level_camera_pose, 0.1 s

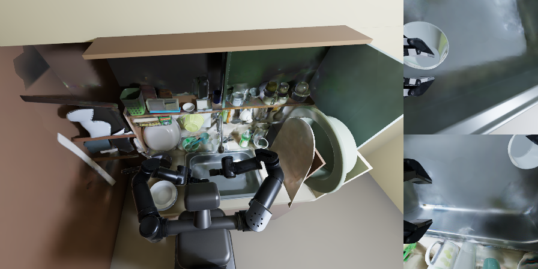R 173 1152 576, 6 83 55, -13 -54 83, 62. L -12 1264 459, 46 89 6, -13 14 -98, 34. Camera 1343, -1 78 63, 100 1 0
R543788394506583555487446583062 L497816365546589506487514402034

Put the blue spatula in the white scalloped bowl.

R543788394506583555487446583063 L496814365546589506487513402034
